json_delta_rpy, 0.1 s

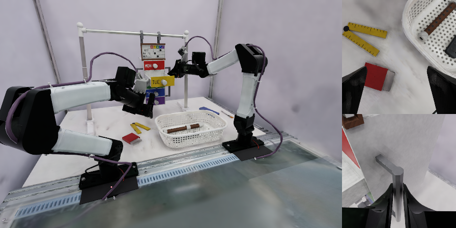R 447 -78 286, 71 70 1, 70 -72 0, 12. L 194 140 158, 63 -57 -53, -69 -73 -4, 89. Camera -499 243 456, 86 -30 -40, -33 -94 0

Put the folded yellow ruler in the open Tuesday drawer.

{"right": {"grip": 0.00}, "left": {"position": {"x": 4.0, "y": 13.1, "z": 0.3}, "rotation": {"roll": 0.0, "pitch": 0.0, "yaw": 3.1}, "grip": 1.00}}
